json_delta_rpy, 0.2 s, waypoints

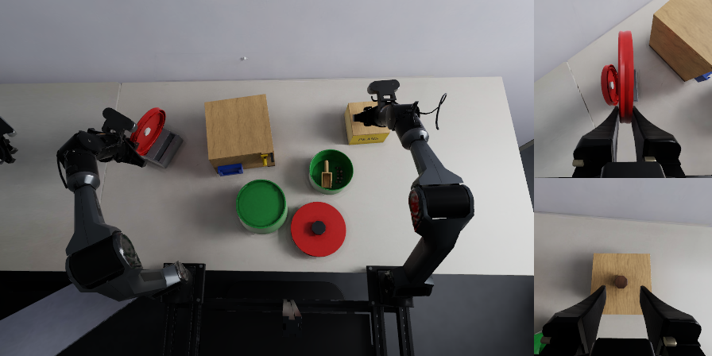R 489 -275 128, 49 3 -87, 7 -100 0, 47. L 354 420 226, 50 -6 -86, -47 -86 -21, 16. Camera -1 1 1031, 30 5 -95, 1 -100 -5

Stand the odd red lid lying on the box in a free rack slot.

{"right": {"position": {"x": 0.0, "y": 0.0, "z": 0.2}, "rotation": {"roll": 0.0, "pitch": 0.1, "yaw": 0.0}}, "left": {"position": {"x": 9.3, "y": 3.9, "z": -29.4}, "rotation": {"roll": -7.8, "pitch": 3.0, "yaw": 1.3}, "grip": 0.00}}
